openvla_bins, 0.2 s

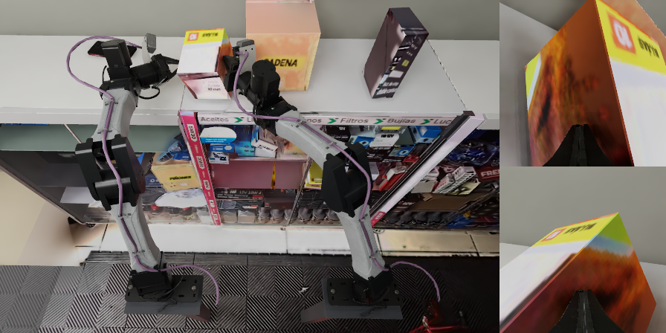R -67 -309 788, -57 -74 37, 80 -40 44, 0. L -210 -307 821, 73 -45 51, 56 -3 -83, 0. Camera 643, 0 -54 -84

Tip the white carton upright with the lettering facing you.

128 124 129 127 125 133 1 128 124 131 117 134 120 0
